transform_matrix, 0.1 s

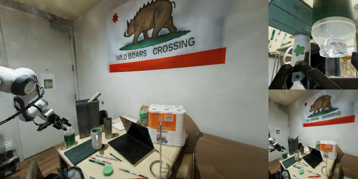R 510 385 164, 58 -51 -63, 65 76 -2, 77. Camera 233 -629 599, 74 66 -12, 66 -75 -2
matrix: -0.494 0.646 0.582 0.510 0.395 0.763 -0.512 0.385 -0.775 -0.023 -0.632 0.164; gripper: 0.077

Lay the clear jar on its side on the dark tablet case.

matrix: -0.497 0.643 0.582 0.512 0.412 0.766 -0.494 0.390 -0.763 -0.006 -0.646 0.154
